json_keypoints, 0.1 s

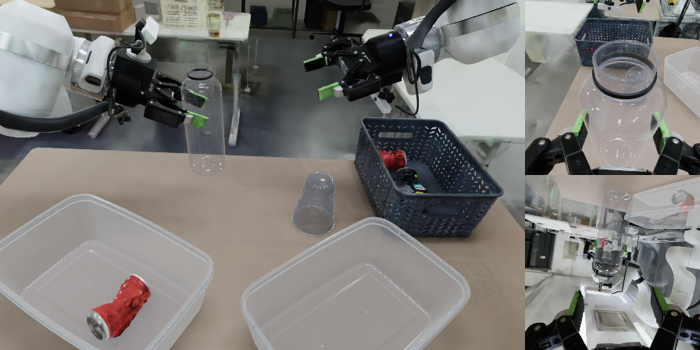R 558 -97 305, -16 93 -33, -95 -24 -22, 78. L 533 103 242, 8 -91 -40, -100 -9 2, 69. Camera -83 20 573, 79 -5 -61, -1 -100 6
{"right": {"points": [577.8, -208.9, 343.6, 604.6, -85.5, 315.0, 512.2, -108.9, 294.0]}, "left": {"points": [523.9, 212.3, 290.1, 488.7, 98.7, 242.7, 577.6, 106.9, 241.2]}}

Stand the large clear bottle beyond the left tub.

{"right": {"points": [589.6, -233.6, 349.5, 609.2, -112.3, 308.8, 521.8, -145.3, 283.5]}, "left": {"points": [521.9, 230.0, 287.1, 505.8, 118.4, 239.3, 555.1, 122.6, 238.5]}}
